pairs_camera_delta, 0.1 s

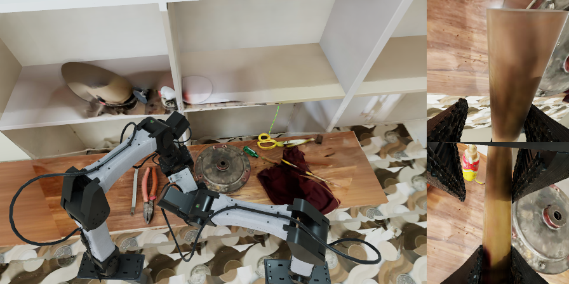R -64 150 873, -7 -23 97, 87 -48 -5, 24. L -100 104 911, 30 58 76, 89 -46 0, 54. Camera 963, -1 -55 -83

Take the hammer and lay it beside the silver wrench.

R: position x=+0 y=+0 z=+0 grip=-24 | L: position x=+9 y=-5 z=+3 rotation rx=+3.5 ry=+1.6 rz=-1.6 grip=+1
